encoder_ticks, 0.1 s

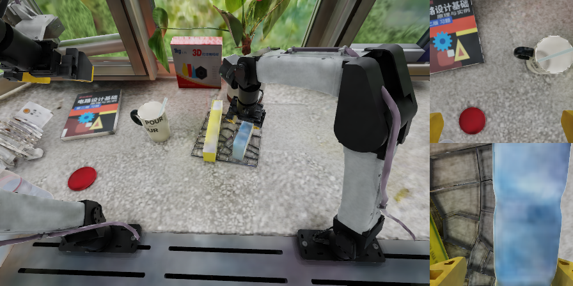R joints 36 117 95 -61 10 55, 356 -83 89, 21 -6 -98, -33 -94 -2, 62. L joints 13 77 98 -83 7 10, 276 355 315, 49 -1 -87, 2 -100 2, 94. Camera -91 -2 560, 60 3 -80, 3 -100 -1
2459,3377,3132,1356,2163,2672,62,2198,2920,3162,1105,2131,2166,94

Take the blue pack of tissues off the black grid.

2449,3374,3104,1371,2160,2662,55,2198,2920,3162,1105,2131,2166,94
